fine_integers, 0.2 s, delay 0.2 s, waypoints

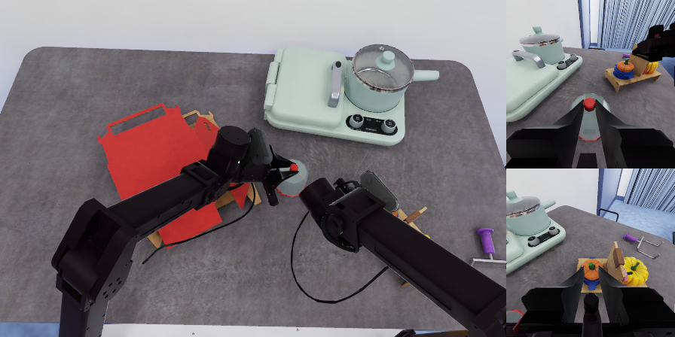R 296 -297 142, 46 -71 -54, -84 -54 0, 25. L 396 -117 117, 22 -89 -40, -97 -24 0, 19. Camera 0 2 850, 48 -4 -88, -2 -100 3
29618,-29727,14229,21207,-11577,11603,2531,39569,-11684,11672,17116,-13444,11285,1932

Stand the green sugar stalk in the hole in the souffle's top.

29940,-31871,18995,23412,-8484,12538,2634,39574,-11625,11688,17131,-13454,11267,0
